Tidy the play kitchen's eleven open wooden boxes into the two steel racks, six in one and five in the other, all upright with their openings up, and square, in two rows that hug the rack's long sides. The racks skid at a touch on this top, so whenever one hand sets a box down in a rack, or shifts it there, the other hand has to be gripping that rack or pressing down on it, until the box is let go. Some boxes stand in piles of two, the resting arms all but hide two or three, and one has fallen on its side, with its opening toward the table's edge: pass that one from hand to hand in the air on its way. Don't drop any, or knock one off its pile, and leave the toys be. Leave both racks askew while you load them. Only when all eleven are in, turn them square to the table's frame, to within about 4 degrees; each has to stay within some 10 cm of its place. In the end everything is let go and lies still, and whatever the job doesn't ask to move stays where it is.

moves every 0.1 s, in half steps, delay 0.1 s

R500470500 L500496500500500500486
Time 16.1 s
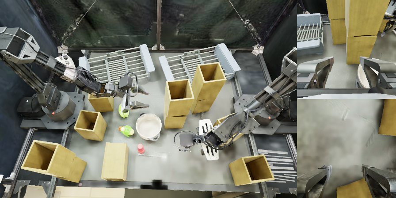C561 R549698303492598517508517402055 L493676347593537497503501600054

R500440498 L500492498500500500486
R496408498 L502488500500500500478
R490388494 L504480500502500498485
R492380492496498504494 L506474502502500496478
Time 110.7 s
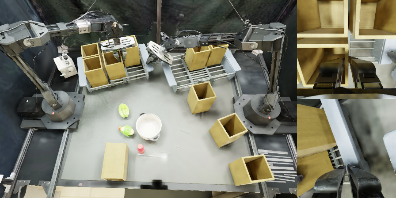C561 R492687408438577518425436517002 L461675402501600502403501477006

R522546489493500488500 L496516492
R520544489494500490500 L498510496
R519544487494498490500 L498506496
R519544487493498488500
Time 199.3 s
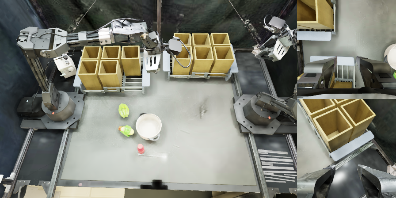C561 R617657391460582542440512421040 L503656376524596513505485599039

done
